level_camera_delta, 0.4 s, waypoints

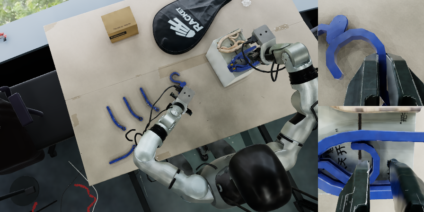R 340 744 326, -20 91 38, 88 -1 48, 15. L 120 907 208, 41 68 61, 82 1 -57, 6. Camera 942, 0 98 18, 100 0 0

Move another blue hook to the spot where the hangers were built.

R501500500500500500499 L487495457503507497494
